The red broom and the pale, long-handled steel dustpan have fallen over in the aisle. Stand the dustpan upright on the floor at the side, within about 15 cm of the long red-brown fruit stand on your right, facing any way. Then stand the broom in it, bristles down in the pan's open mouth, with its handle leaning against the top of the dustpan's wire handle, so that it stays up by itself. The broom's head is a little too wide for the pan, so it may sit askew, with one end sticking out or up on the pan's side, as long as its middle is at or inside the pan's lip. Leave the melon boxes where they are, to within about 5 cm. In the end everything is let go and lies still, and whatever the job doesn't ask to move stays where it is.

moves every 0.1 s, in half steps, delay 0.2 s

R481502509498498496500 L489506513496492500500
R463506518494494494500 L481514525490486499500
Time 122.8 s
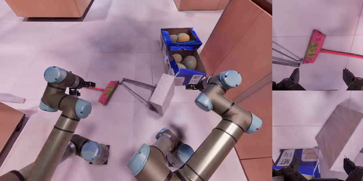C556 R597664360499588547400498502088 L416663364502589546400500504088

R430512534491490487500 L463524546482472497495
R414514541489488483500 L455530558478466497495
R387516554487484479493 L442540573474456495492
R381516557485482477493 L437548579472454494500
R370518563485482477490 L433558584470450492493
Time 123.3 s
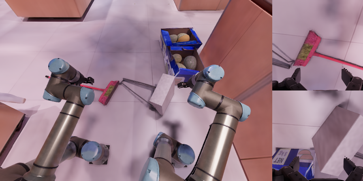C556 R581667367505591541400508494087 L408669374495594534401501483083

R372518563485482477500 L435564584471450490500
R370518563485482477493 L435574582471450486492
R372518563483482475500 L435580582473452484495
R370518561483482475493 L435592582475452483492
R372520563483482475500 L437598585475452481500
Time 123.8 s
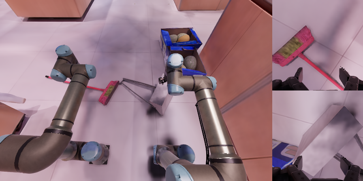C556 R552671382517594531406524478074 L393684393496600509416501446072

R372522561485482477494 L439608581477452479493
R372524563485482477500 L441610581479454479500
R374534559485482477494 L444616575483456479493
R376544559485482477500 L444616575485456479500
R381560555485484479494 L446618571487458477494
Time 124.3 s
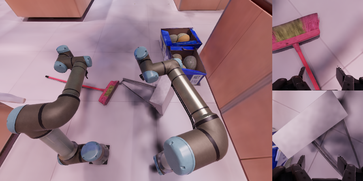C556 R523677396531592522416538461067 L379708412512599493441501419064

R385568556487486481500 L448618571487458477500
R393582552487486481495 L454606562489464479495
R399588550489486481500 L461594554491468483500
R407600545489488483495 L472566538495478488500
R412606541491490485500 L480550529497484490500
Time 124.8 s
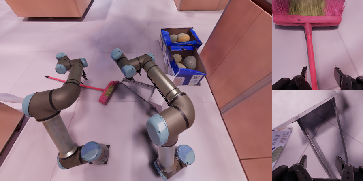C556 R497693408543589517428545447059 L368733427531595490469500405056

R420616537491490487500 L489524513498494496500
R422618538493490488500 L496512506
R426620536493490488500
R426618534493492488500
R436604528493492490495
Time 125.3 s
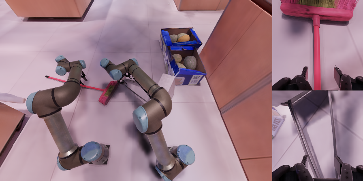C556 R479718417551585515438549439056 L365739430535593491475500403056

R444590527494494492495
R461564518496496494495
R469550514496496496500
R486526505
R494512504
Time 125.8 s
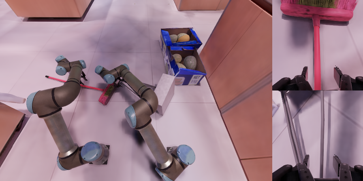C556 R467737422556582514444550434051 L365739430535593491475500403056

hold
hold
hold
R508516504502502500500
R517532511502504500500
R529550516502506502493
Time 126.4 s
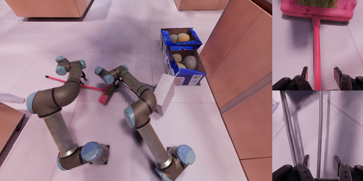C556 R467739423556582514444549433051 L365739430535593491475500403056

R531554520502506502493
R531560516502504502490
R527552518
R523546511500500500493
R519536513
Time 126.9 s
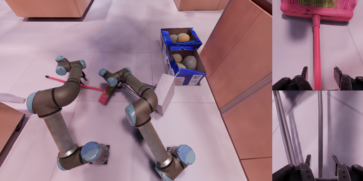C556 R473751427555582514441550436040 L365739430535593491475500403056

R512524505500500498461
R506512502500500498464
R500504500500500500466
R500504500498500500480
R500504500500500500489
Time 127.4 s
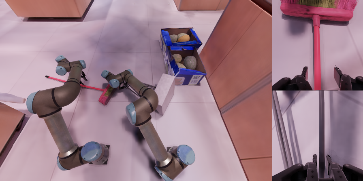C556 R476755428556582514442550436012 L365739430535593491475500403056

R500502498500500500488
R500502498500500500488
hold
hold
hold
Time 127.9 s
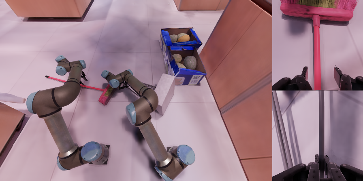C556 R476755428556582514442550436012 L365739430535593491475500403056

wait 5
R506482496502500506490
R510460495505500510490
R521416489511500519490
R523386489515500523490
R529362486518500527490
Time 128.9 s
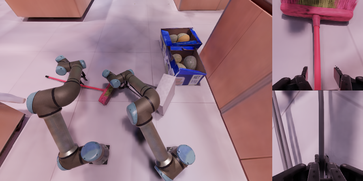C556 R477750427551585516439548437012 L365739430535593491475500403056

R529356486518500529490
R533352482520500531490
R537356480520500531490
R542360474520500531490
R546362475520500531490
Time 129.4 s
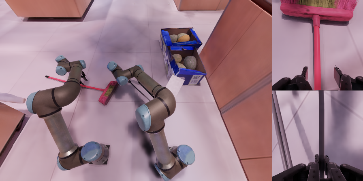C556 R484719423530591528428541444012 L365739430535593491475500403056

R552366469518502531490
R558372467516502529490
R564380462514502527490
R568384460512502527490
R575390454511504525490
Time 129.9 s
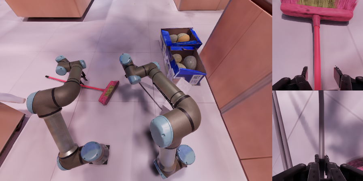C556 R496691416509591540419530449012 L365739430535593491475500403056

R579394452509504525490
R585404447507504524490
R589410445507504524490
R593420441505502522490
R594426439505502522490
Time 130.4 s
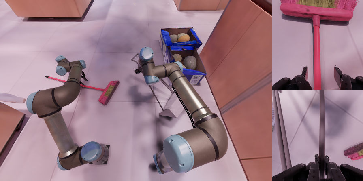C556 R514668405492589545413516453012 L365739430535593491475500403056

R596436439503502522490
R594442439503502522490
R591452443503500522490
R587458445505500522490
R575468452505500524490
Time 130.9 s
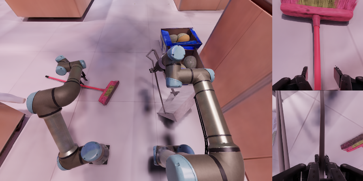C556 R536655392477585547411502454012 L365739430535593491475500403056

R565474458505500524490
R554478463507500524490
R554478465509500523490
R552476467511498525490
R552476469513498525490
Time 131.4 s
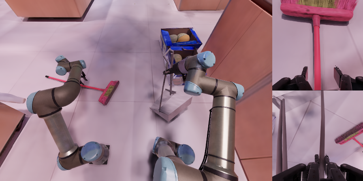C556 R551649382461577550412486454013 L365739430535593491475500403056

R537476476514498527490
R523476483516500529490
R508482492511500519490
R502490496506500508490
R498496498
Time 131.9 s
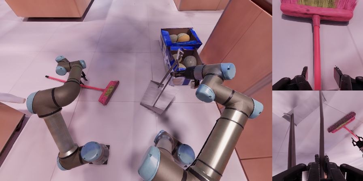C556 R559645377446562557417472451012 L365739430535593491475500403056

R500496498
R500494500
R500496500
R500496500
hold
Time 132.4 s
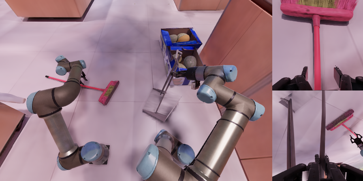C556 R559644377446562557417473451012 L365739430535593491475500403056

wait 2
R518494497
R538490494
R569482492
R583482491500498500490
R603480488
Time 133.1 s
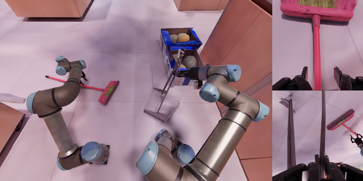C556 R564643376446562557417473451012 L365739430535593491475500403056

R611482486502496500490
R619488485
R619492485500496500490
R619496483
R621496483500496502490
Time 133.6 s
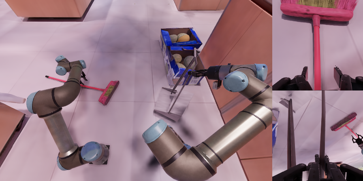C556 R589639373445561556418473449012 L365739430535593491475500403056

R621500483
R621500483500496500490
R617502483498496500490
R617502485
R601504486500496502490
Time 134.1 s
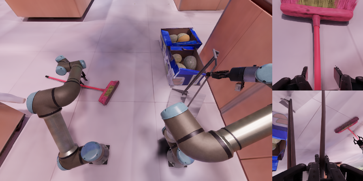C556 R617638369443561555420473447012 L365739430535593491475500403056

R589502487
R563502490
R548502493
R524502495
R510502499
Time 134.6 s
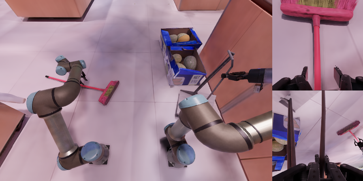C556 R635638367442561554421473445012 L365739430535593491475500403056

hold
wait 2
R500514500
R500526500
R498536498
R496536496
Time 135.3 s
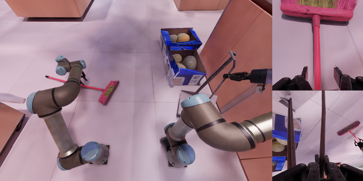C556 R637640367442561554421472445012 L365739430535593491475500403056

R489530481502500500490
R482522467504500498490
R475516452506500498490
R473514450
R473514450504500498490
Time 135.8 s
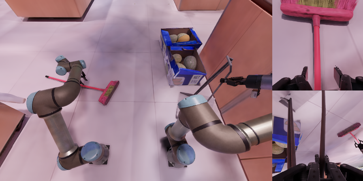C556 R634647362442560555421474445012 L365739430535593491475500403056

R473512452504500496490
R476512457504500496490
R480510461504500498490
R487506477
R495502490
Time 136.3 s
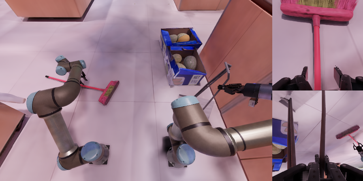C556 R628649352443559557420477444012 L365739430535593491475500403056

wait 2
R494502492
R491506485
R487508479502500498490
R487508479
R493504486502500498531
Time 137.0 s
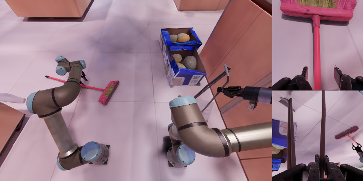C556 R626651348443559558420478444012 L365739430535593491475500403056

R496502494500500500531
R500500500500500500531
R500500500500500500520
R500500500500500500508
hold
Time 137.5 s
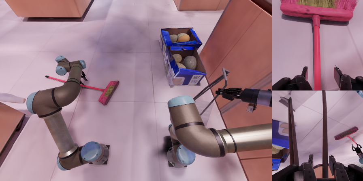C556 R625651347444559558420479444043 L365739430535593491475500403056

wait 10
R511488485500500500507 L500522502
R522476471500500500507 L502546504
R537460450500500500516 L502574504500500500494
R541454442500500500509 L504582504500500500494
R537456412504506492513 L502578502500500500490
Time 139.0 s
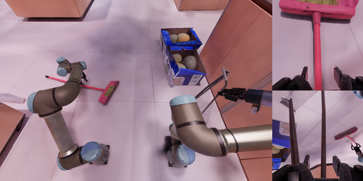C556 R628647342444559558420479444050 L365746431535593491475500403056

R528462391509510486500 L502568502500500500495
R518466367513516479507 L500556500500500500493
R514466363515516477500 L500550500
R510468356515516475505 L500528500500498500460
R512468360515516475500 L500512500500498500460
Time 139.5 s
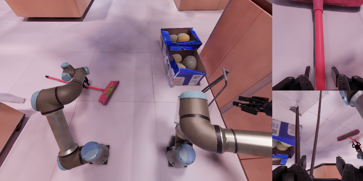C556 R635638317456560567414492450066 L365761431535593491475500403043

R509472376513514477500 L500500500500500500460
R508476392513512481500 L500500500500500500473
R504482422509508486500 L500500500500500500479
R505486440507506490500 L500500500500500500479
R504494472504504496500 L500500500500500500479
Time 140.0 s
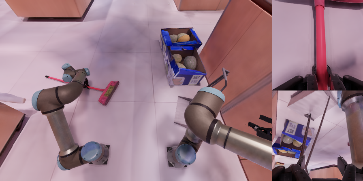C556 R637632290473558577409512459068 L366763431535593491476499403021

R503498486
hold
hold
hold
hold
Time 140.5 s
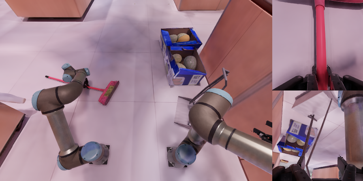C556 R637631287476557578409515461068 L366763431535593491476500403021

L500478500
L500456500
L512418497502506502490
L526398495504512504490
L569402484509530511490
L600420476511544517490
L624434469513554519490
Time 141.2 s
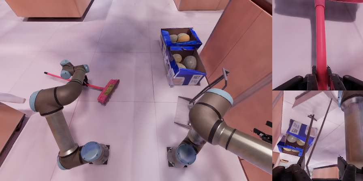C556 R637631287476557578409515461068 L370747430532594490469500405021

L622436471513554519490
L622440469517552517490
L624440469519552517490
L624440469519552515490
L624440471519554515490
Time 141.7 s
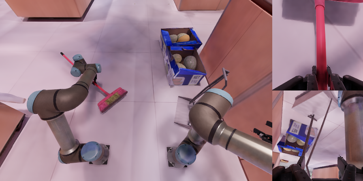C556 R637631287476557578409515461068 L399734422513599491432503427021

L624440471521554513490
L626442469521554511490
L626442469522552507490
L624444469524552505490
L624444471524554503490
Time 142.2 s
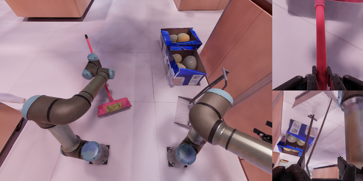C556 R637631287476557578409515461068 L427721415502600504408504462021

L626446471524554503490
L628446471524554499490
L628448469524552497490
L626450469524552495490
L626452469524552495490
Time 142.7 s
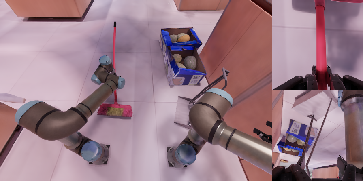C556 R637631287476557578409515461068 L456709408507598521400506505021

L626454469523554491490
L628454467523554489490
L630456467521554487490
L630458467521554487490
L628460467519554485490
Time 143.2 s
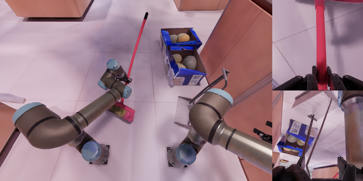C556 R637631287476557578409515461068 L486699401524592532412507546021

L628462467517552483490
L628466467515552483490
L630468467513552481490
L630468465513554479490
L630470465511554479490
